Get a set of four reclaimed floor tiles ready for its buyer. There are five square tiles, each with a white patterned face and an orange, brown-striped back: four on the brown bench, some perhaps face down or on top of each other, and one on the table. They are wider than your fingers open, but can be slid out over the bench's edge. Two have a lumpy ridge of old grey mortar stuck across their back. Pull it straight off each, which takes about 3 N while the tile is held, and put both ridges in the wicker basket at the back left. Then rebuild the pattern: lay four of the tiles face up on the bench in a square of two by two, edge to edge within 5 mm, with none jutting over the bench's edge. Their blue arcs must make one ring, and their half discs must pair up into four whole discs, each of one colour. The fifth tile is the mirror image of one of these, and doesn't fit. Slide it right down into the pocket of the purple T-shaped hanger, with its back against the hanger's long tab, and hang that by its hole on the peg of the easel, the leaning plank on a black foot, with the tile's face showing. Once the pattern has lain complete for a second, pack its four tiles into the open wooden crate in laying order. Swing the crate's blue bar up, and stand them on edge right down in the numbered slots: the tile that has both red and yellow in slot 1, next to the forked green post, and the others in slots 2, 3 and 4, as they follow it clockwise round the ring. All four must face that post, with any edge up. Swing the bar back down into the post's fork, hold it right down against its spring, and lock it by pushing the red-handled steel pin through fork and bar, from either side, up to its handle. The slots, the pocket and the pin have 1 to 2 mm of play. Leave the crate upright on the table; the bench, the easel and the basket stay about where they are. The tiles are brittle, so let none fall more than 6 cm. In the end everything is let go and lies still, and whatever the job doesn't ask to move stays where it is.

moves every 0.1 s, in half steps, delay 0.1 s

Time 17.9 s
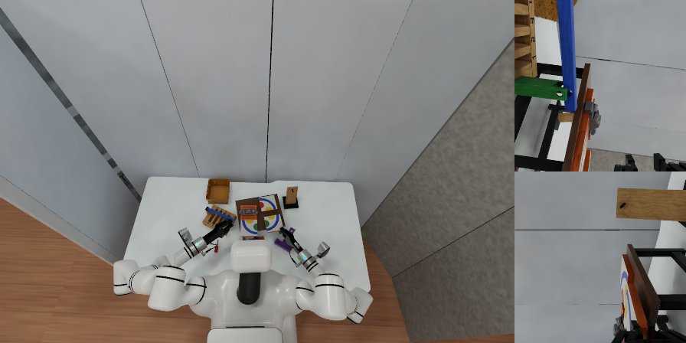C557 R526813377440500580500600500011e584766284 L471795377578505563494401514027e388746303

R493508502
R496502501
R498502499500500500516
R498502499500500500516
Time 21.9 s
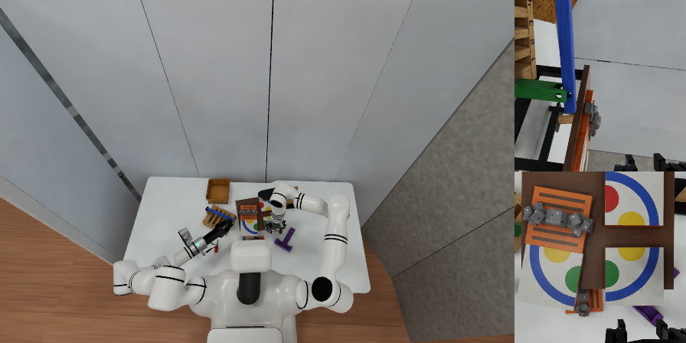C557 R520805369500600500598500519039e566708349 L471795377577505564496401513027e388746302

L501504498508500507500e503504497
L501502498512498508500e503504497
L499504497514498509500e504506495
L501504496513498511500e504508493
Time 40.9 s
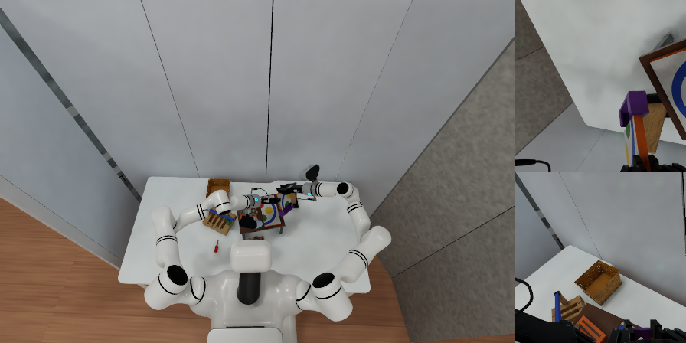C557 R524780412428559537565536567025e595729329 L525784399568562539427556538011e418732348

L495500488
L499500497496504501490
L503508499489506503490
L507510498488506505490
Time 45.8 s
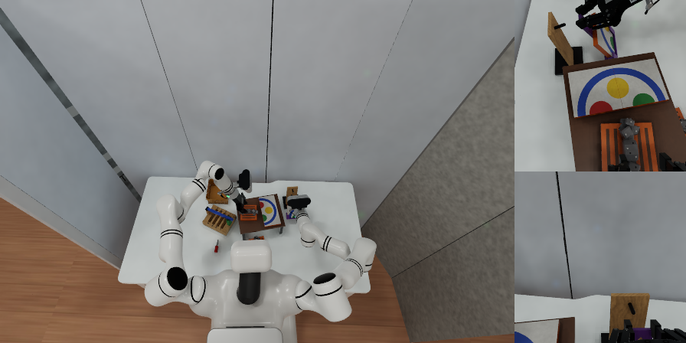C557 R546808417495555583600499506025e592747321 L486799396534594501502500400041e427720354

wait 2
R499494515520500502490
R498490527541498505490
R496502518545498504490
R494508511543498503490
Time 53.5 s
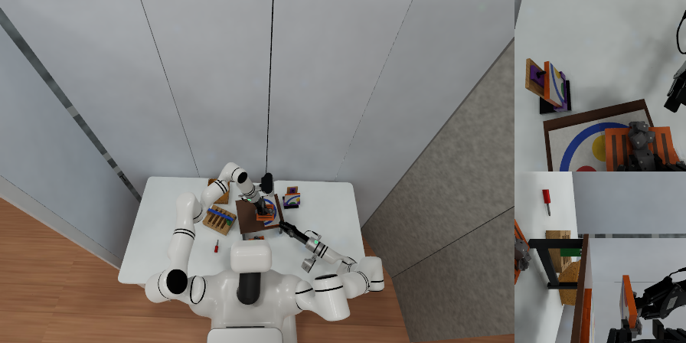C557 R524798376419502559499400501031e598750306 L509797390535594499498499400020e443718355

hold
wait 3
R486500512
R472500520
R469496524
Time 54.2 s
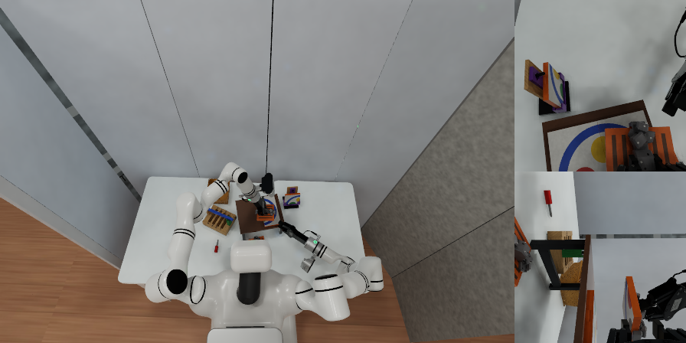C557 R523799377419502559498400502031e598750306 L510796390535594498498499400020e443718355

R475496519e491512495
R480498515e493514489
R485502508
R489504503
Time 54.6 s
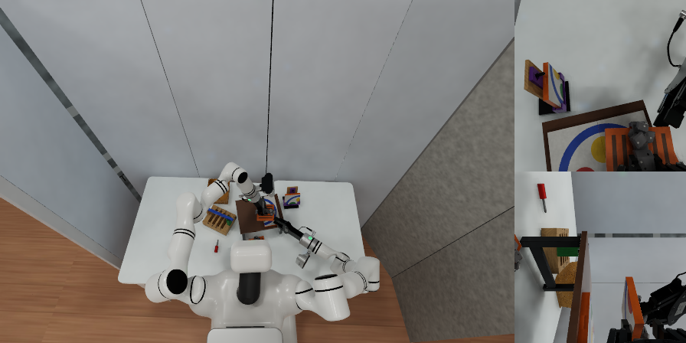C557 R518799381419502559499400501031e596752307 L510796390535594498498499400020e443718355

R490500505
R489498509
R488498511
R488498511e493508496
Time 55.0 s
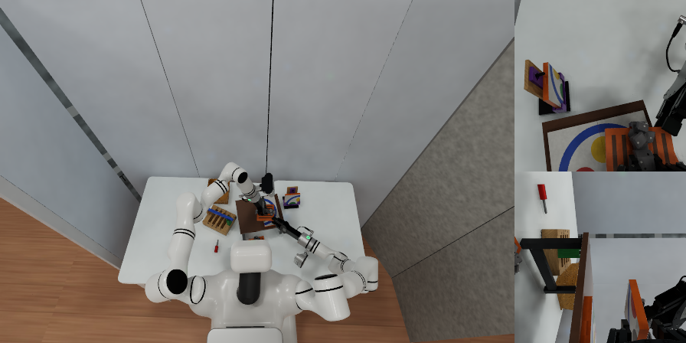C557 R516799382419502559499400502031e595753307 L510796390535594498498499400020e443718355

R491498508500500500469e496508492
R497502501500502500469
R499502497500500500481
R500502500500500500491
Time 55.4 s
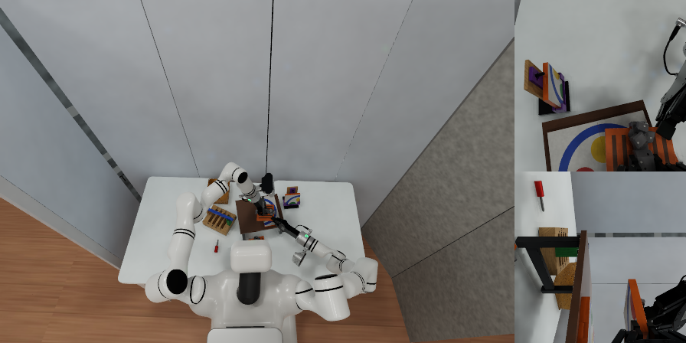C557 R515799383419502559499400501011e594754306 L510796390535594498498499400020e443718355

R500500500500500500490
R500500500500500500490
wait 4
L500494500
L500488500
L499480502
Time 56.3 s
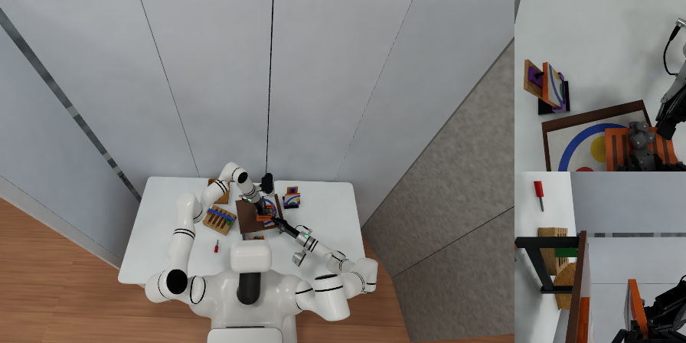C557 R515798383419501559499400501011e594754306 L510796390535594498498499400020e443718355

L499474502
L499458502
L497446501
L497462503
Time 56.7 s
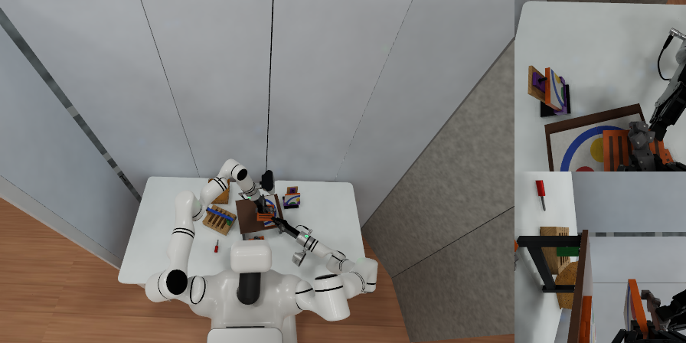C557 R515799383419502559499400501011e594754306 L510790390535594498498499400020e443715355

L497486503
L496502501
L496502499
L496502499
L496502501
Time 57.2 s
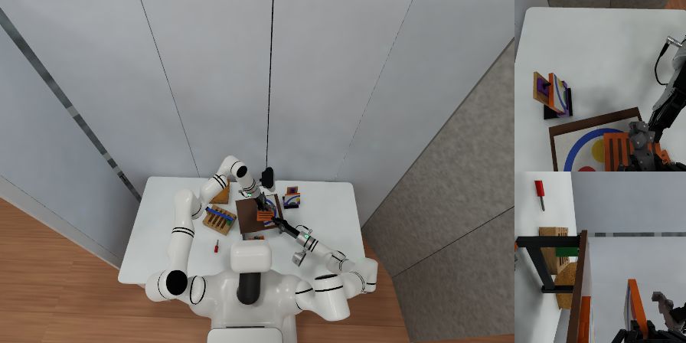C557 R515799383419502559499400501011e594754306 L510786390535593498498499400020e443713355

L496502501
hold
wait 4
L458500533506470496490
L416502565511440491490
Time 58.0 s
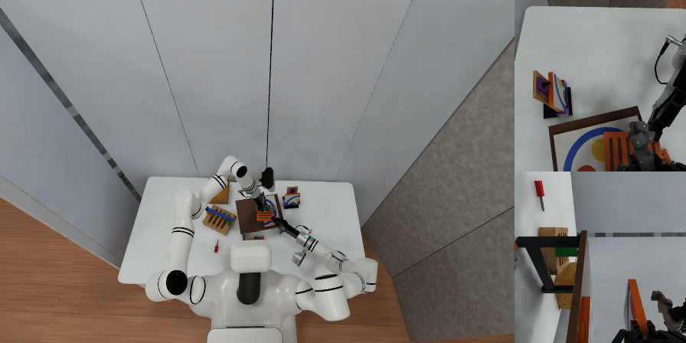C557 R515799383419502559499400501011e594754306 L509786391536593500502499400020e440713355

L383506588516428490490
L384506584516430488490
R495492496469500532490 L390514580514432488490
R490484492437502564490 L388526579514432488490
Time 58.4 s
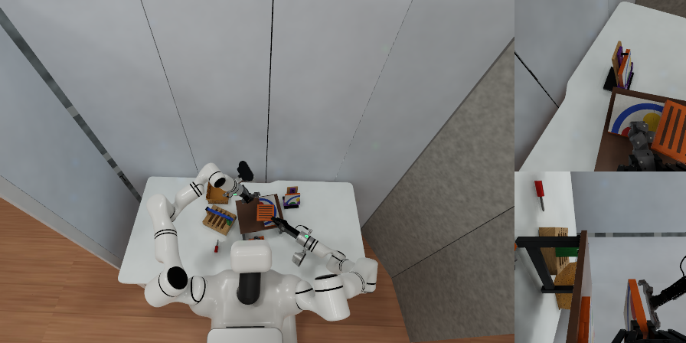C557 R515798383419501559503400506011e594755306 L490787406536589527549506413020e419717352

R485482495428502573490 L394538573514434490490
R487484496426502573490 L399548570514436490490
R490490497424502572490 L407560566512440489490
R493492496424502572490 L413568560511442491490
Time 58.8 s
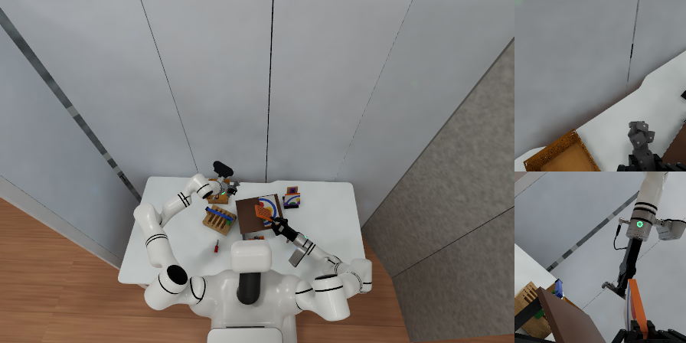C557 R513795381422492562550432553011e591757306 L468795422524583551585507448020e408724346

R494498494422498571490 L416576557511444491490e513554485
R495500496422496571490 L423578555511446491490
R497506497423496570490 L423580555509446490490
R497508497423496570490e500504487 L430582553509448490490
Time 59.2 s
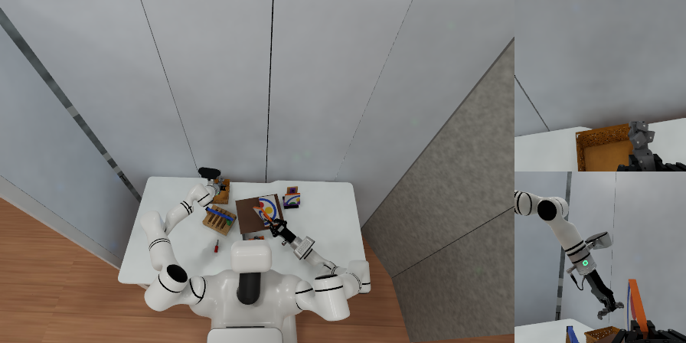C557 R512795380426489567567504575011e590758305 L449809435504577564599504489020e411735343

R496514492423496570490e499508483 L465582531506470494490
R497522489423498570490 L501580509501492496490
R494538481421500567490 L516578501
R489548475420500566490 L511578499
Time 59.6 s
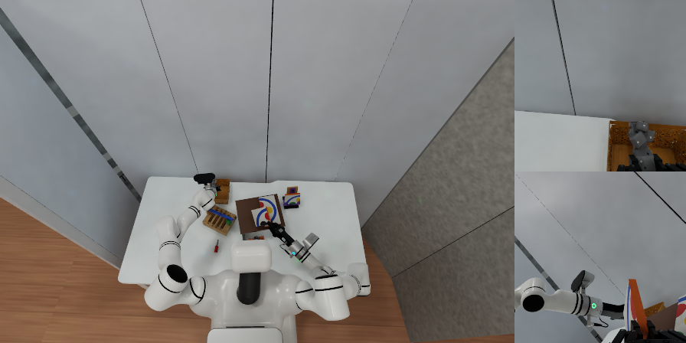C557 R511799378430491570543573553011e589760304 L440825441494574566600500509020e421743342

R478554465418494566490 L515560499
R468554462418490564490 L520544498
R480532479453492533490 L516522501
R493508496490498505490 L515508499
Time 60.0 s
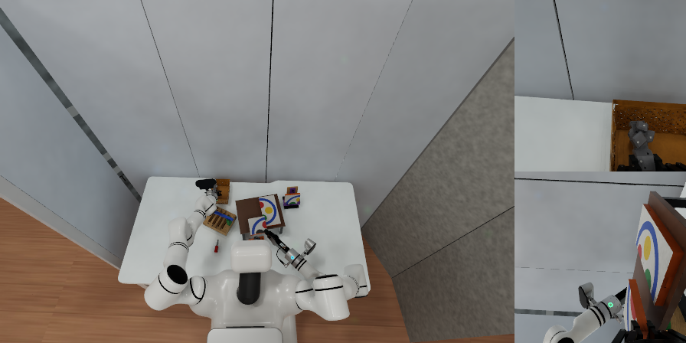C557 R507809372429500570501600502011e588761302 L440837441494575566600501509020e431746342

Re501506477 L510498501503500499514
Re501508471 L506498500500500500510
R504506499 L503502497499500502508
R501504498 L503500499
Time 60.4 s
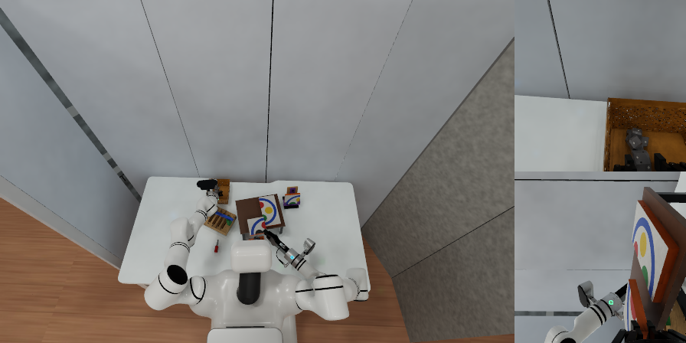C557 R506809371428500569500600500011e588762300 L441837441494574567600500509029e431747342

R501500504 L504468499
R501500503e497508472 L502436501
Re497510465 L485416506
R503506497 L476418503
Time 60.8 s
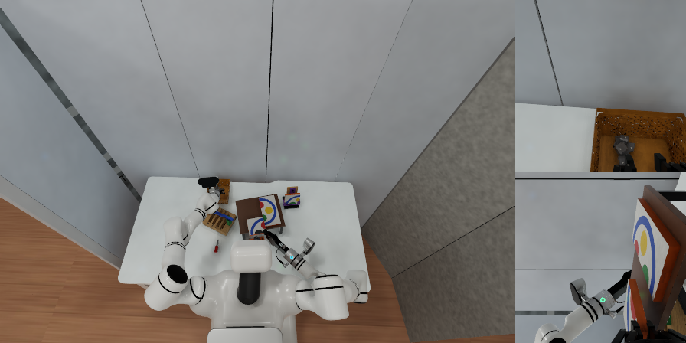C557 R506809372428500569500600500011e588763298 L444829440495575566600500507029e426745342

L484450503
L486482504
L492500499
hold
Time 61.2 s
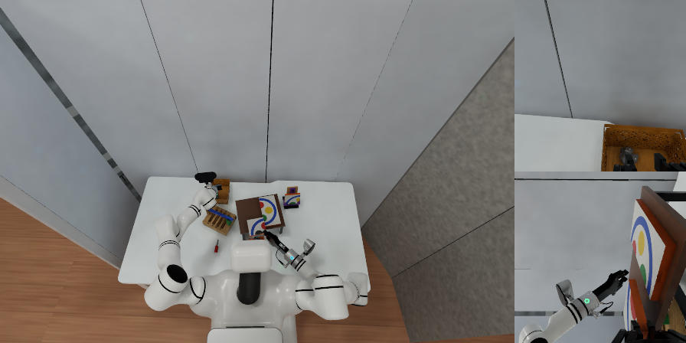C557 R506809371428500570500600500011e587763296 L442821441494574567600500508029e420742343

hold
hold
hold
hold
